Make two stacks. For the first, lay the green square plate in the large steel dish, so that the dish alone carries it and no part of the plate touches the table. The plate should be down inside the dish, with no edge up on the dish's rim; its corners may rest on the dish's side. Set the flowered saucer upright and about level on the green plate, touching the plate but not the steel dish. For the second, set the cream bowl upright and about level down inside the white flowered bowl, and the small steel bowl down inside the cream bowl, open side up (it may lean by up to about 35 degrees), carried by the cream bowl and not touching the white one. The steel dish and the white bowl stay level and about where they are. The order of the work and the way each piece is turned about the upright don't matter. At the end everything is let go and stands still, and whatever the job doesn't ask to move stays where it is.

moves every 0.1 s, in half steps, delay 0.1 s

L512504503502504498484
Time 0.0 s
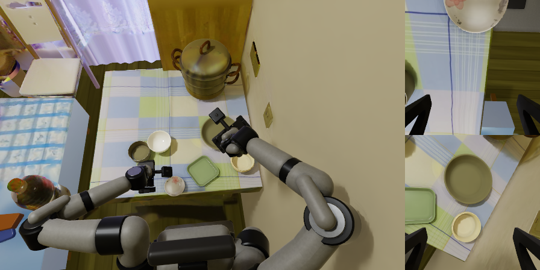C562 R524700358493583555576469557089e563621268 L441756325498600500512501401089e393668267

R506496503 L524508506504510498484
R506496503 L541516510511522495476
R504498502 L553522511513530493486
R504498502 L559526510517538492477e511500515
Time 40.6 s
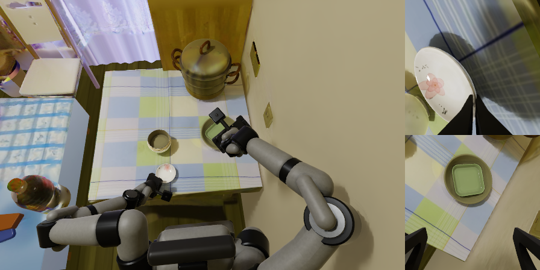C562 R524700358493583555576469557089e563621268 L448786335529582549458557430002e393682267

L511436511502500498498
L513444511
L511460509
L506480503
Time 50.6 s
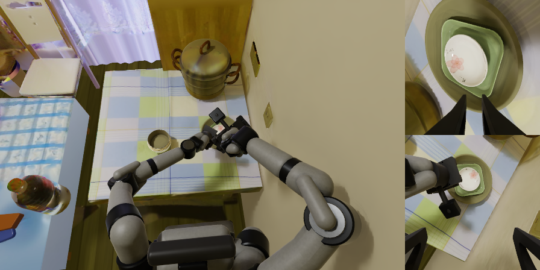C562 R524700358493583555576469557089e563621268 L512765385535582545455557431016e431701306

hold
hold
hold
hold
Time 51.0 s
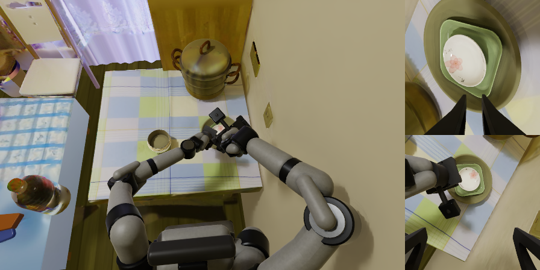C562 R524700358493583555576469557089e563621268 L512766385534583545455556431016e431701306

hold
hold
hold
hold
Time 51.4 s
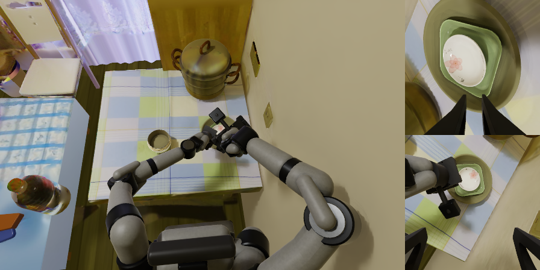C562 R524700358493583555576469557089e563621268 L512766385534583544455556431016e431701306

hold
hold
hold
hold
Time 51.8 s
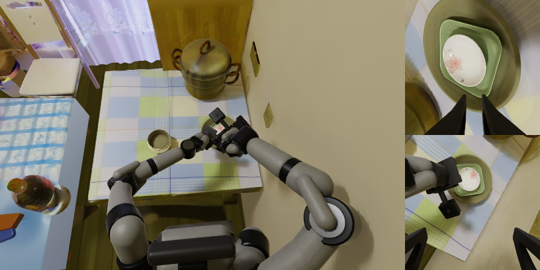C562 R524700358493583555576469557089e563621268 L512766385534583544454556431016e431701306

hold
hold
hold
hold
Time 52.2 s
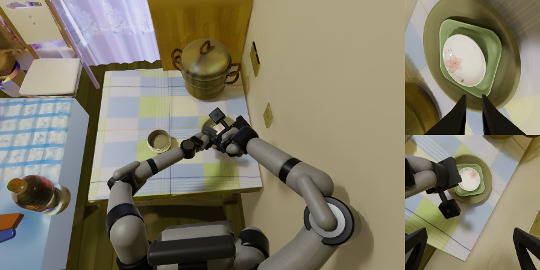C562 R524700358493583555576469557089e563621268 L512766385534583544454556431016e431701306

done
